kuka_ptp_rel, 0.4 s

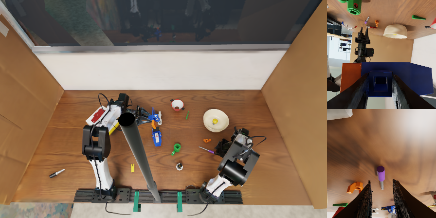R joints -36 99 54 -50 -23 77, 243 -350 49, 15 35 -92, -91 41 1, 31. L joints -6 116 89 -54 70 -107, 385 50 200, -5 -94 -34, 99 -1 -12, 27. Camera -91 -44 1017, 55 2 -83, 1 -100 -1

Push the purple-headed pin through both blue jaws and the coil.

R: PTP_REL {A1 1.53, A2 1.57, A3 -2.75, A4 5.20, A5 -0.10, A6 1.72}
R: GRIP(31.0)
L: GRIP(0.0)
